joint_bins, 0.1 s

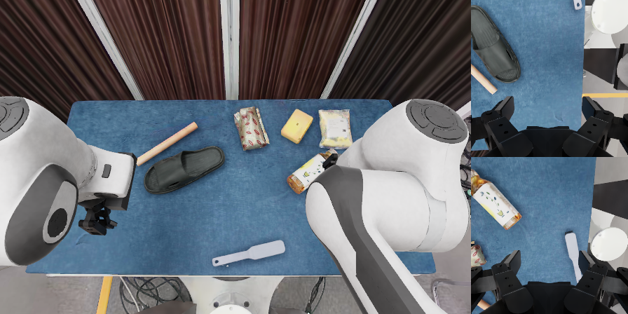R joints 6 -29 0 -151 8 121 45, 366 -189 279, -3 11 -99, -100 -3 3, 72. L joints 0 -40 0 -154 0 113 44, 328 252 309, -1 1 -100, -100 -1 1, 85. Camera 199 -8 883, 39 3 -92, 6 -100 -1

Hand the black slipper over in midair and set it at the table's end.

130 133 128 131 131 130 126 121 128 128 128 128 128 128 128 255
